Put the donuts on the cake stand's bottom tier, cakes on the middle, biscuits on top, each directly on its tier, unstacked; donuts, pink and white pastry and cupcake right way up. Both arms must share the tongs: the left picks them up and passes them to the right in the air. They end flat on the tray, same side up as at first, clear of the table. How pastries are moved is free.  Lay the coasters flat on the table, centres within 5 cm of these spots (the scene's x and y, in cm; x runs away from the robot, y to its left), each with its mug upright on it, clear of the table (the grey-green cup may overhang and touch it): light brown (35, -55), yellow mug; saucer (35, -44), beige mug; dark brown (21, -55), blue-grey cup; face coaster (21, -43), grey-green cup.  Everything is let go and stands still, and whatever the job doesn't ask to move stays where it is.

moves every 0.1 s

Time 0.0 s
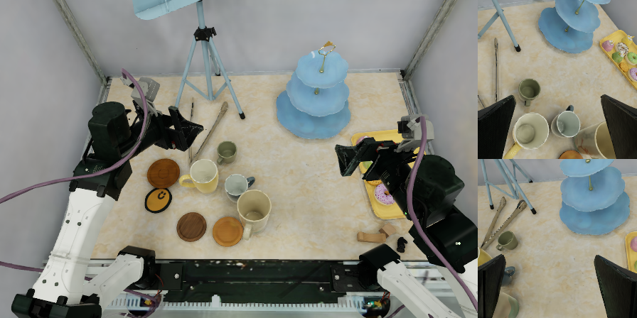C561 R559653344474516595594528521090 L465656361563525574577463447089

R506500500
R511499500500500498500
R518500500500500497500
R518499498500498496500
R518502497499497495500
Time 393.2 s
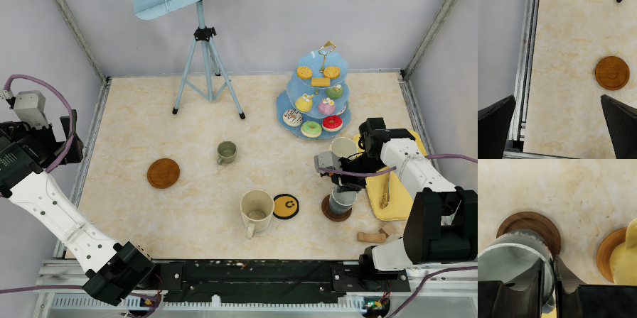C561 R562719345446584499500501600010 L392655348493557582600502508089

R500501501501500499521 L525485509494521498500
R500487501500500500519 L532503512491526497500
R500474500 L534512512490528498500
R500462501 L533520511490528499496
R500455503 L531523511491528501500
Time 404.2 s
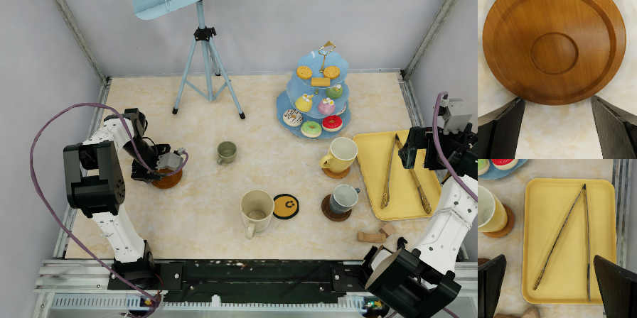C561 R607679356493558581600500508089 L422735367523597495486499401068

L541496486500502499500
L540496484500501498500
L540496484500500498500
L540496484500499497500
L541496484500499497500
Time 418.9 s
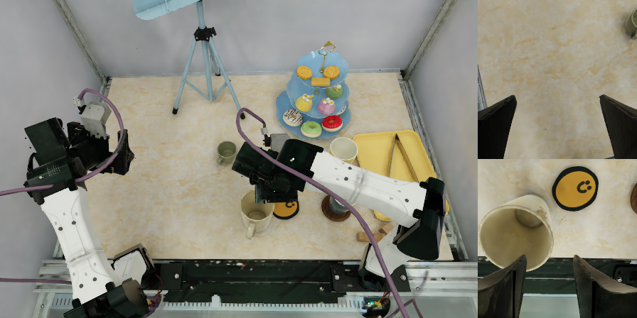C561 R516692329501591540600499500047 L418670351521559578597499474087

R502502500 L501498500
R501501500
R501501500
R501501500 L501498500
R501502500 L501498500
R500508500
R499514500
R498521501
R494524502
R492521503
R492519504501500504500
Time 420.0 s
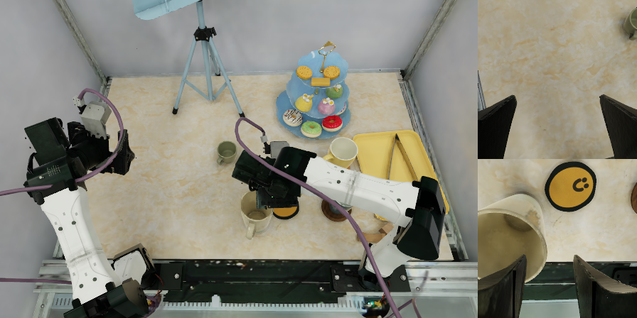C561 R517699329504592539600495500047 L419670351522559578596499474087

R492516504501500504500
R493514504501500504500
R493508504501500504500
R493506504501500504500
R494506503501500503500
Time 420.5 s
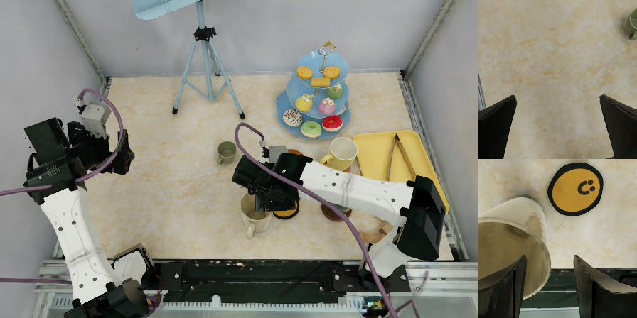C561 R516704329503592539600496500047 L419670351522559578596499474087

R496506503
R497508502
R496508502
R496508502
R496504503
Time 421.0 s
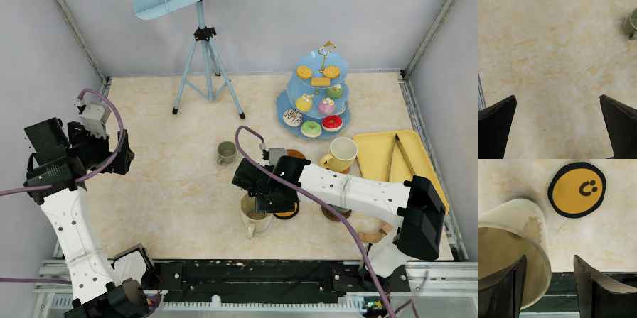C561 R516707329504592539600496500047 L419670351522559578596499474087

R496502503
R496501503501500503460
R497501502500500502460
R498501502500500502466
R499500501500500501492
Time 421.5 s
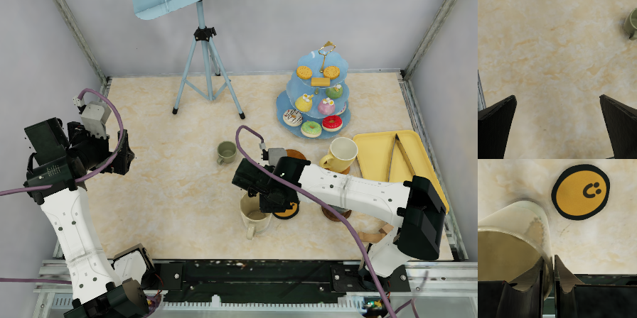C561 R515707329502592540600498500007 L419670351522559578596499474087

R500501501500500501493
R502502500499499500494
R501502500
R501502500
hold
R501502500
R501502500
R501502500
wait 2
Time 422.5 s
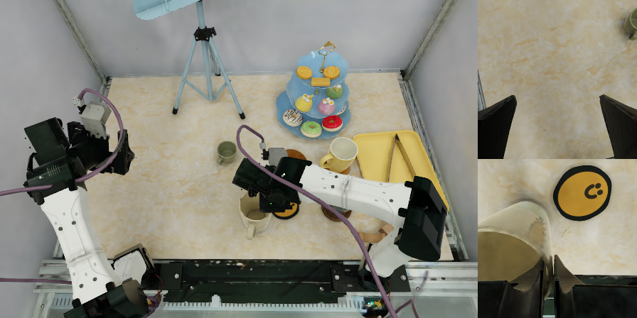C561 R515707329501591541600499500007 L419670351522559578596499474087

hold
hold
R500492499
R500482499
R500470499
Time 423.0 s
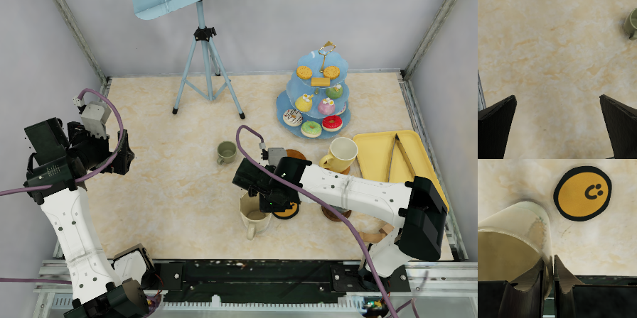C561 R515707329501591541600499500007 L419670351522559578596499474087

R499459500
R499446509503501502494
R498438518507501505494
R504443529512501506494
R513452538515501504494
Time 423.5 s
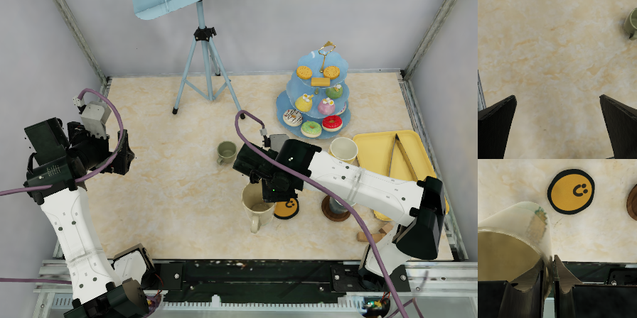C561 R518694332503591540600496503007 L419670351522559578596499474087

R519459543518500503494
R515461537517500504494
R513460540517499507494
R510461545517499508494
R510464551516500509494
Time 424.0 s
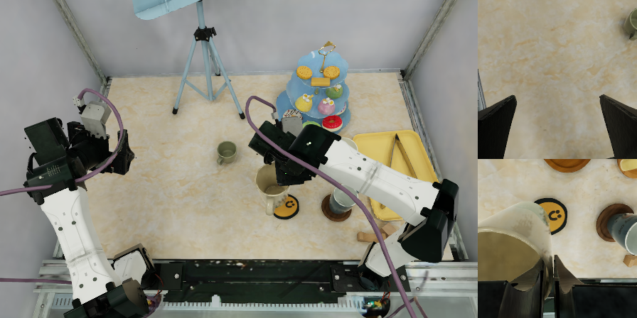C561 R527689343506588547600491504007 L419670351522559578596499474087

R511466555515500509494
R510467554514499509494
R509467554513498510494
R500468542512498510494
R498470543510498511494
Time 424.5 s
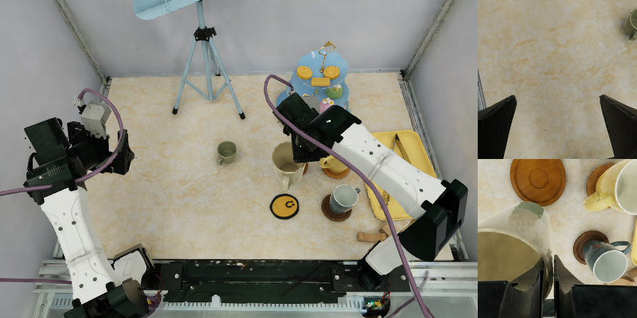C561 R538688357508586550599489502007 L419670351522559578596499474087

R498471546508498511494
R494473541508499511494
R497477542507500510494
R496480538505500509494
R496482536503499510494
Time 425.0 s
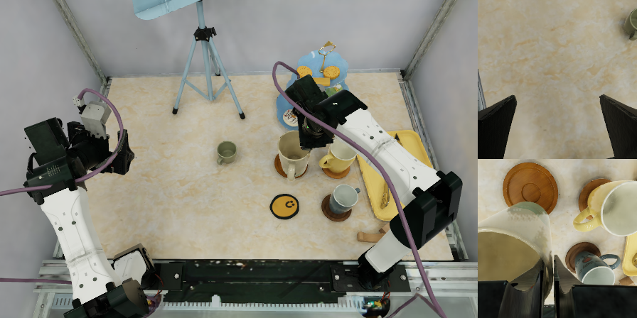C561 R542689366506589546600492503007 L419670351522559578596499474087

R498484536502501509494
R499488530502501508494
R497490526503500508494
R494495522504500508494
R493499520505500508494
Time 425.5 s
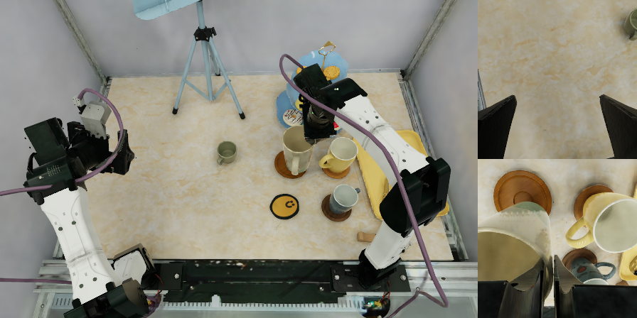C561 R545693372506592539600493502007 L419670351522559578596499474087

R491501519507500508494
R489505517507500507494
R489504516507500507494
R488499516508501507494
R488497518509501507494
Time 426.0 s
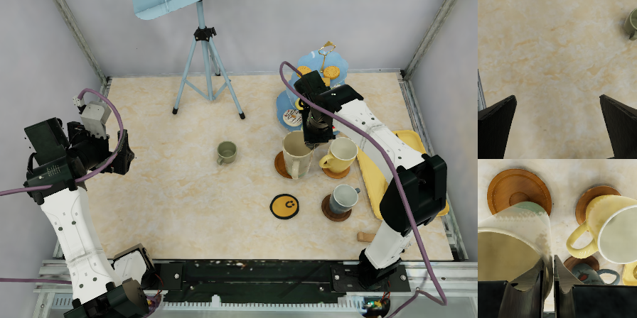C561 R546700373505593537600493503007 L419670351522559578596499474087

R488497518508502507494
R489497517507502507494
R489497516506502507494
R489498516506502507494
R490497515505502507494
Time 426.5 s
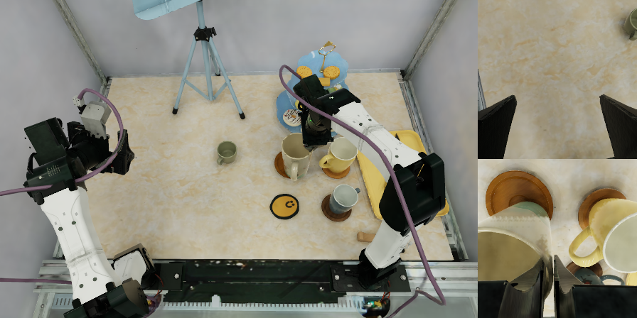C561 R545703373505593536600494503007 L419670351522559578596499474087

R490496515505503506494
R490497515505503506494
R490500515504503506494
R490499515504503506494
R490499514504503506494
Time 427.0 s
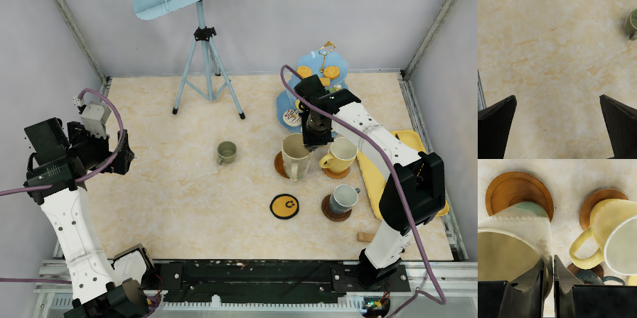C561 R546704373504593536600495503007 L419670351522559578596499474087

R490499514505502505494
R489499514505502505494
R490498513504502505494
R490498513504502505494
R490498513504502505494
R490498513504502505494
R490498513504502505494
R490498513504502505494
R491498512504502504494
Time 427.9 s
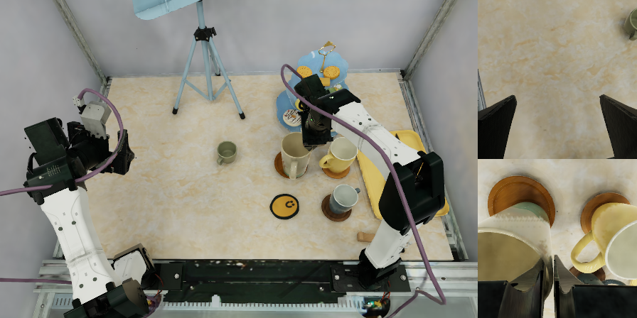C561 R545704375503593537600496503007 L419670351522559578596499474087

R492498510504502504494
R494497507503502503494
R495497506502502502494
R496497504502502502494
R496496504502502502494
R497497504502502502494
R497496504502502502494
R497497504502502502494
R497496504502502502494
R497496504502502502494
R497496504502502501494
R497496504502502501494
R497496504502502502494
R497496504502502502494
R496496504502502502524
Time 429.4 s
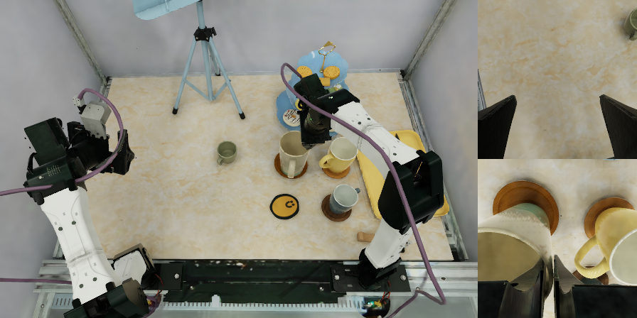C561 R544705376501592538600498503008 L419670351522559578596499474087

R496496504502502502524
R497497504502502501521
R500498500
R501498498
R502498497
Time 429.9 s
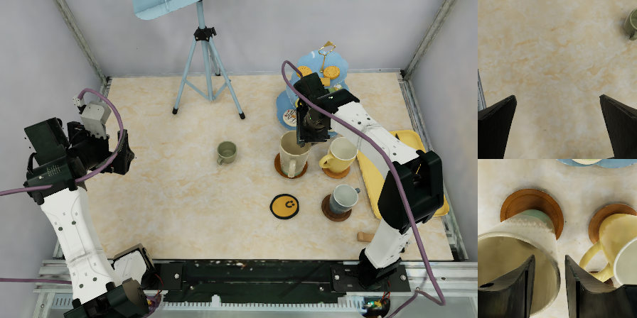C561 R543704378499591541600500501029 L419670351522559578596499474087

R502498497
R502488497
R502478497
R503467497
R504460495
R505460491497501498500
R506463488495501497500
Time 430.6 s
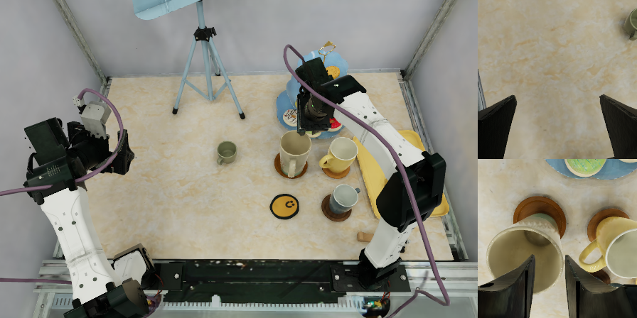C561 R541693380497590544600502501029 L419670351522559578596499474087

R501464488496498497500
R496464488499496496500
R483466490504491497500
R471467491508486496500
R465472495511483496500
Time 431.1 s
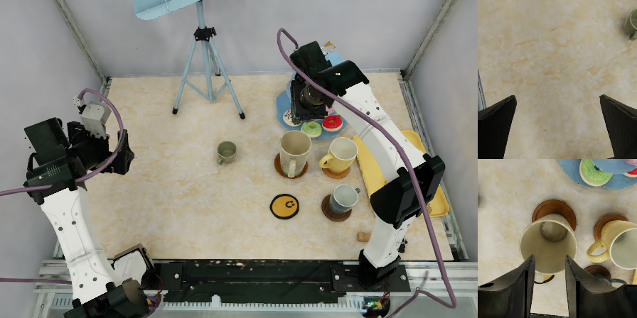C561 R534679380491586550599504510029 L419670351522559578596499474087

R464475500514482496500
R476481503512487496500
R473484508512487498505
R469484510512487498505
R470485509511488499500
